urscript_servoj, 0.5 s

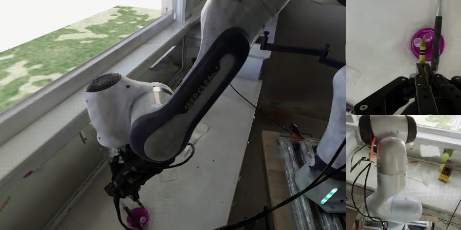R joints 3 23 15 -118 -3 136 57, 545 192 88, -8 5 -100, 60 80 -1, 6. Camera 378 511 645, 15 -77 -63, -98 -19 0
servoj([0.0526, 0.3943, 0.2682, -2.0530, -0.0475, 2.3814, 0.9988])
rq_move(237)

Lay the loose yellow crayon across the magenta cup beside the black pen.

servoj([0.0494, 0.4079, 0.2684, -2.0424, -0.0310, 2.3801, 0.9858])
rq_move(255)
